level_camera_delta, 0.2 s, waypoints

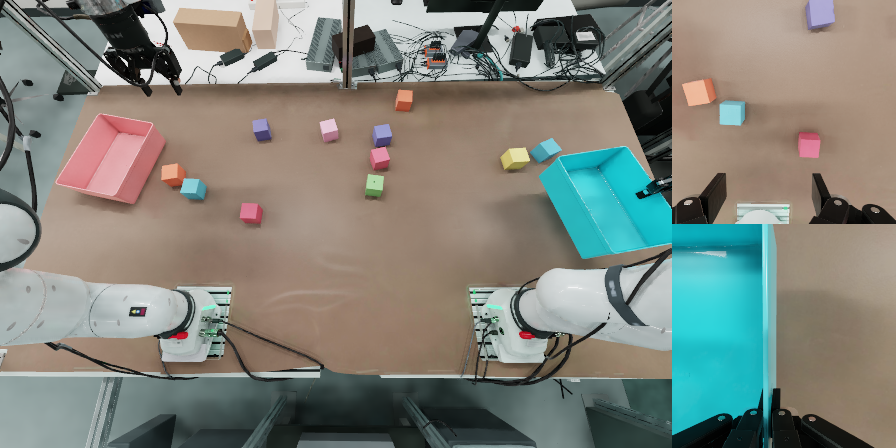R 948 759 352, -12 99 -6, 98 13 15, 5. L -434 498 518, 1 98 -17, 100 -1 2, 72. Camera 938, -2 95 32, 100 2 0

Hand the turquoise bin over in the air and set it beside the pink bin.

R410485521505502499495 L514504496501500500481
